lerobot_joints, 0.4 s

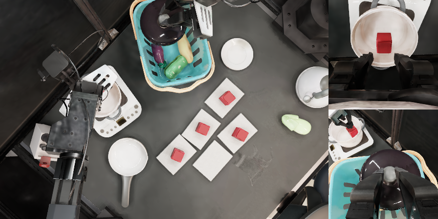R joints -39 -8 30 -5 17 6, 297 -110 210, 49 60 -63, 77 -64 0, 25. L joints 39 17 3 14 61 -54, 327 135 110, 26 -1 -97, 4 100 0, 47. Camera 153 60 781, 0 -2 -100, -74 -67 1
{"right_j1.pos": -38.6, "right_j2.pos": -7.8, "right_j3.pos": 29.9, "right_j4.pos": -5.2, "right_j5.pos": 17.2, "right_j6.pos": 5.6, "right_grip.pos": 35, "left_j1.pos": 39.1, "left_j2.pos": 16.9, "left_j3.pos": 3.0, "left_j4.pos": 14.3, "left_j5.pos": 61.1, "left_j6.pos": -54.5, "left_grip.pos": 66}

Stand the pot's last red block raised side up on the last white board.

{"right_j1.pos": -38.6, "right_j2.pos": -7.8, "right_j3.pos": 29.9, "right_j4.pos": -5.2, "right_j5.pos": 17.2, "right_j6.pos": 5.6, "right_grip.pos": 0, "left_j1.pos": 39.5, "left_j2.pos": 19.9, "left_j3.pos": 6.0, "left_j4.pos": 15.0, "left_j5.pos": 55.4, "left_j6.pos": -55.6, "left_grip.pos": 68}
